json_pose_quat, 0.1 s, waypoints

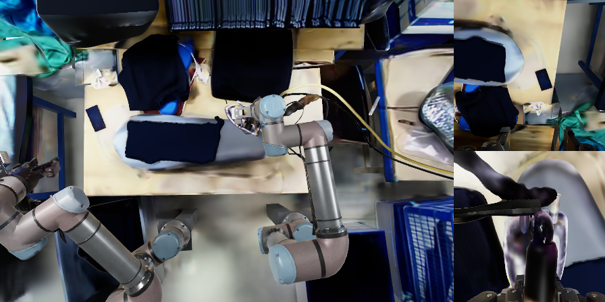R 528 -80 335, 12 18 -98, -87 48 -2, 31. L 374 607 577, 47 0 -88, 2 100 1, 62. Camera 297 28 1543, 7 -1 -100, -6 -100 0
{"right": {"position": [0.528, -0.080, 0.335], "rotation": [0.097, -0.506, 0.856, 0.045], "gripper": 0.031}, "left": {"position": [0.374, 0.607, 0.577], "rotation": [0.241, 0.010, 0.971, 0.005], "gripper": 0.062}}

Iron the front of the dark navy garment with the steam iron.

{"right": {"position": [0.481, -0.200, 0.313], "rotation": [0.092, -0.492, 0.865, 0.041], "gripper": 0.000}, "left": {"position": [0.374, 0.608, 0.577]}}
